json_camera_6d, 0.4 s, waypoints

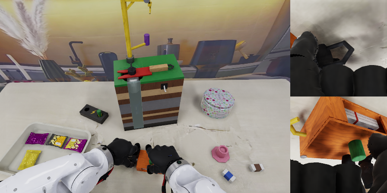R 18 234 640, -53 53 67, -13 72 -68, 28, tips -32 -125 206, -19 -153 203, -30 -119 117, -5 -123 123, 0 -119 94. L -47 243 681, 52 66 54, 16 -70 70, 26, tips -5 122 219, 0 151 207, -11 112 130, -3 124 111, 16 121 105. Camera 673, -4 -69 -72
{"right": {"position": [0.018, 0.234, 0.640], "rotation": [0.839, 0.446, 0.311, -0.133, 0.723, -0.677], "gripper": 0.028, "thumb": [-0.032, -0.125, 0.206], "index": [-0.019, -0.153, 0.203], "middle": [-0.030, -0.119, 0.117], "ring": [-0.005, -0.123, 0.123], "little": [0.000, -0.119, 0.094]}, "left": {"position": [-0.047, 0.243, 0.681], "rotation": [-0.836, 0.278, 0.472, 0.161, -0.698, 0.697], "gripper": 0.026, "thumb": [-0.005, 0.122, 0.219], "index": [0.000, 0.151, 0.207], "middle": [-0.011, 0.112, 0.130], "ring": [-0.003, 0.124, 0.111], "little": [0.016, 0.121, 0.105]}}

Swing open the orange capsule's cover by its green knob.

{"right": {"position": [0.018, 0.234, 0.641], "rotation": [0.839, 0.446, 0.313, -0.131, 0.724, -0.678], "gripper": 0.000, "thumb": [-0.025, -0.133, 0.203], "index": [-0.015, -0.143, 0.198], "middle": [-0.030, -0.119, 0.117], "ring": [-0.005, -0.123, 0.123], "little": [0.000, -0.119, 0.094]}, "left": {"position": [-0.047, 0.243, 0.681], "rotation": [-0.840, 0.271, 0.470, 0.169, -0.693, 0.701], "gripper": 0.000, "thumb": [-0.006, 0.123, 0.219], "index": [0.000, 0.152, 0.207], "middle": [-0.011, 0.112, 0.130], "ring": [-0.003, 0.124, 0.111], "little": [0.016, 0.121, 0.105]}}
